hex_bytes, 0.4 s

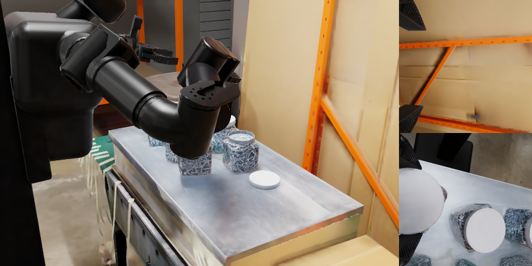R -16 516 1148, -28 90 32, 78 2 62, 91. L -80 395 1655, 94 23 23, 24 2 -97, 103. Camera 813, 0 39 92, 100 0 0

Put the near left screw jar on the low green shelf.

82A8007A68197FA8074D0800800800800800800000
